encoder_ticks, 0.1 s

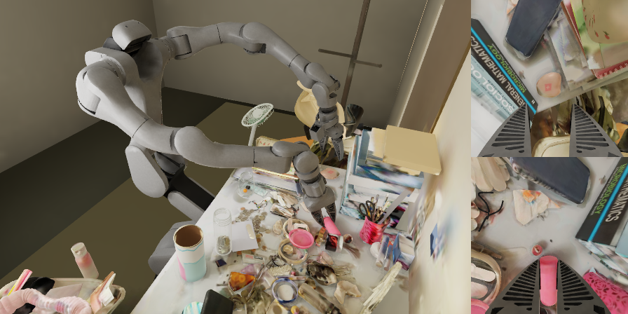R joints -31 0 -41 -40 -59 6 61, 709 11 23, 36 20 -91, 77 48 42, 31. L joints -18 29 134 -61 -10 -2 -57, 681 325 117, 23 22 -95, -84 53 -8, 79. Camera 649 -800 815, -29 77 -57, 94 35 0
1698,2049,1579,1598,1373,2118,2742,31,1839,2380,3576,1354,1934,2027,1398,79

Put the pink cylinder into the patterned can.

1700,2049,1582,1596,1377,2118,2745,24,1839,2380,3576,1354,1934,2027,1398,79
